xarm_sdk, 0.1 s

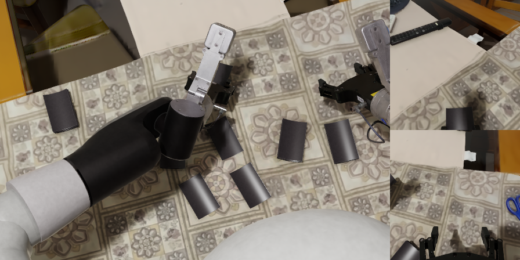R 451 -306 100, 70 14 -70, 20 -98 0, 69. L 524 -78 40, 57 -39 -72, -58 -81 -2, 47. Camera 110 61 1080, 30 -7 -95, -23 -97 0
right.set_servo_cartesian([451.0, -306.2, 99.5, 179.7, -45.2, 12.0])
right.set_gripper_position(850)
left.set_servo_cartesian([524.0, -78.2, 40.2, -178.6, -43.6, -36.5])
left.set_gripper_position(576)

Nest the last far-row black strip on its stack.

right.set_servo_cartesian([450.8, -306.2, 99.4, 179.6, -45.3, 12.0])
left.set_servo_cartesian([524.3, -44.8, 48.0, -179.5, -43.4, -31.4])
left.set_gripper_position(442)
